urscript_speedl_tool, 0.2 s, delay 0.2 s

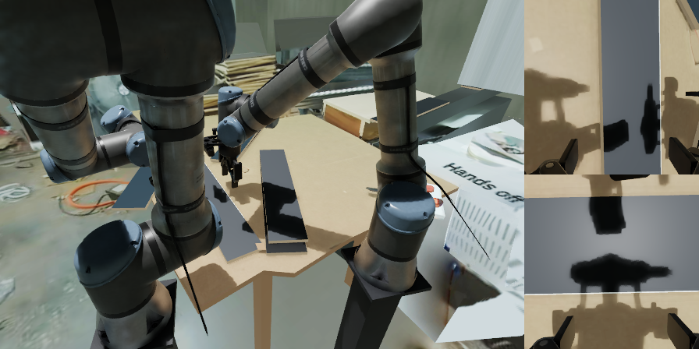R -115 534 813, -7 100 -4, -46 0 89, 88. L -245 504 749, 38 86 33, 77 -49 40, 88. Camera 584, 0 53 85, 100 0 0

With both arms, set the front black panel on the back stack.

speedl(in_tool([0.000, 0.000, 0.000, 0.00, 0.00, 0.00]), a=5) # right
rq_move(0) # right
speedl(in_tool([0.001, 0.000, -0.003, 0.00, 0.00, 0.00]), a=5) # left
rq_move(0) # left
